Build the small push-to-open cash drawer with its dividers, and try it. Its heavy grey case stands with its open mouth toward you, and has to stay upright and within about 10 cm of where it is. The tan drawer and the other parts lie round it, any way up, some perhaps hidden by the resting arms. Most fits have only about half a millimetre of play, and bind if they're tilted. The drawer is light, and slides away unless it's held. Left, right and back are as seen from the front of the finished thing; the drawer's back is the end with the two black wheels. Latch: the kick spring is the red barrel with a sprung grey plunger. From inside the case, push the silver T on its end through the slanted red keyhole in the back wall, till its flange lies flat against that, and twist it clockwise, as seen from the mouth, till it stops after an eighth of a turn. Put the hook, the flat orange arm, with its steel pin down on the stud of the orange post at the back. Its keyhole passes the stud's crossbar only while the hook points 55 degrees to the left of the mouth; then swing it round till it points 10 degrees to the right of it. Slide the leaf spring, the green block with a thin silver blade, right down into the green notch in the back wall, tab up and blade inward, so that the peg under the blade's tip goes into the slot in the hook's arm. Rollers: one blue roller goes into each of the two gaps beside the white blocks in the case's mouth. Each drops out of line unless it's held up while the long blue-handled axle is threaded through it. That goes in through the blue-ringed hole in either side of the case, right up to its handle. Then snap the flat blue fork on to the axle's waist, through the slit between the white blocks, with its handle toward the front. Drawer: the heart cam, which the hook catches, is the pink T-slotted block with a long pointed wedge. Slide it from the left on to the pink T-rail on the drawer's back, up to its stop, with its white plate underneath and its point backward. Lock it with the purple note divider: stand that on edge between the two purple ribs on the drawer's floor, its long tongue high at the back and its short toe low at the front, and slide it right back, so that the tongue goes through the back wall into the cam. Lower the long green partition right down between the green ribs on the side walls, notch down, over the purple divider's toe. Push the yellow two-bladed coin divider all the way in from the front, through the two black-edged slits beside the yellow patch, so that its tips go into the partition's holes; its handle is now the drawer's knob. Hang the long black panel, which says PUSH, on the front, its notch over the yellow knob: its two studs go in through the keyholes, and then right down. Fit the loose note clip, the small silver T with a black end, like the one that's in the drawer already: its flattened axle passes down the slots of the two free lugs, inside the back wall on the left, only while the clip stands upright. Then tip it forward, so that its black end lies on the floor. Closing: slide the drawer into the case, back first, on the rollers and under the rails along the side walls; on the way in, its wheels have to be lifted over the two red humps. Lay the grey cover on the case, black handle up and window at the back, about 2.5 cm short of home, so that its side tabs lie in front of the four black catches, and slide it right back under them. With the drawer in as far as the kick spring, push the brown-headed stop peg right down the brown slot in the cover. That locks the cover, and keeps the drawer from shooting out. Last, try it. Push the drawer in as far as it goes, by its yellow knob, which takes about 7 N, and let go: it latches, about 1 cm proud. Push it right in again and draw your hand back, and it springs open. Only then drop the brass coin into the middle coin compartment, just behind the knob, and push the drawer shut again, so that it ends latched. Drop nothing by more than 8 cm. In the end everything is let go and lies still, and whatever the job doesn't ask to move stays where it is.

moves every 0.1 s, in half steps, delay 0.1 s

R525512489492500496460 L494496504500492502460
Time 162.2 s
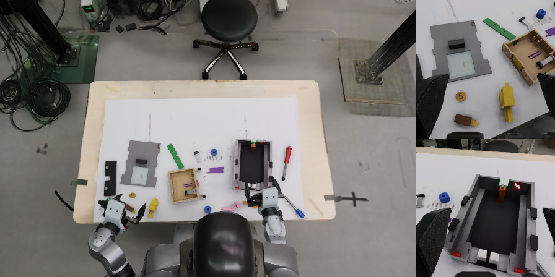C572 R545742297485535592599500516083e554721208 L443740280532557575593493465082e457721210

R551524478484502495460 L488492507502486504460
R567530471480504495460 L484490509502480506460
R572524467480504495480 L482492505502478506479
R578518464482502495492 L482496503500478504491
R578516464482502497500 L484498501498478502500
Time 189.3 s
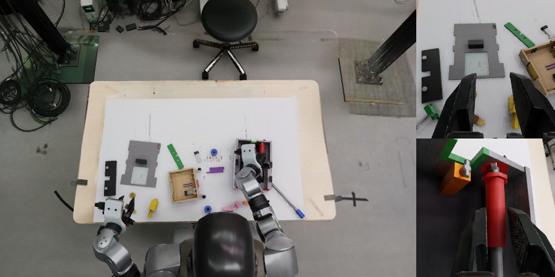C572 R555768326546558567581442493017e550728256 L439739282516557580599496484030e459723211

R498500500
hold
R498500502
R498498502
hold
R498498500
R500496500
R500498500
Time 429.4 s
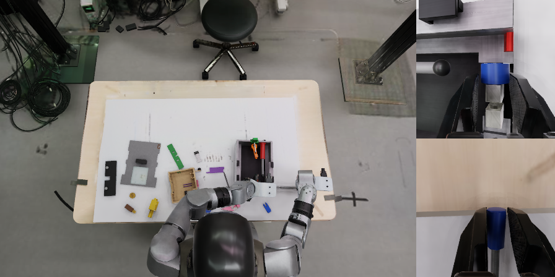C572 R596778293529596497498497400017e567725251 L554776295548586519497524403025e494713272

R492504498
R492504500
R490504500
R490506500
R492504500
R492504500
R492504500
R490506500
R492504500
R492504500
R492504500
R486504501500498500490
R480502501
R476502501
R472502503
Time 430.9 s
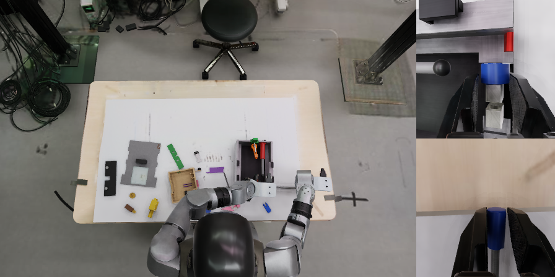C572 R595778293531595496497497400017e567725251 L554776295548586519497524403025e494713272

R474504503
R474506505
R476508505500496506490
R476508505500496506490
R476508505500496506490
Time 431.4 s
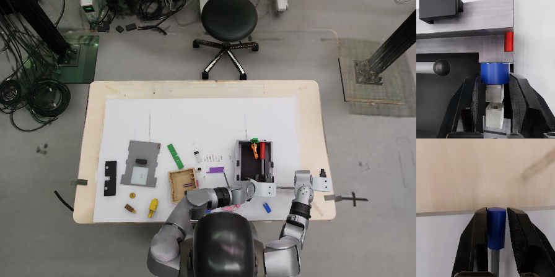C572 R595777293533594496496497400017e566726250 L554776295548586519497524403025e494713272

R476508505500496506490
R476508505500496506490
R476508505500496506490
R476508507500496506490
R476508507500496506490
R476508505500496508490
R476508507500496508490
R474508507500496508490
R480506505500496506490 L498502500
R486504505500496504490
R486504505500496504490
R484504505500496504490 L498502498
R484504505500496504490 L498500496
R486504505 L498500498
L498498498
L498498502
hold
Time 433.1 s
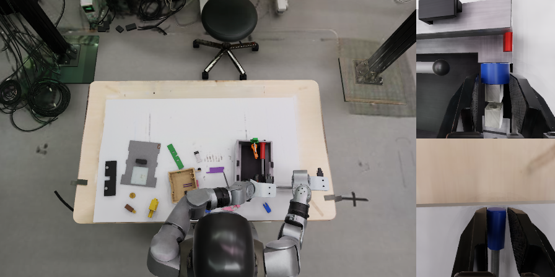C572 R593778294532595497498497400017e565726251 L554776294548585520497524403025e494713272

L498500504
L498502504
L498502502
L498504500
L498502500
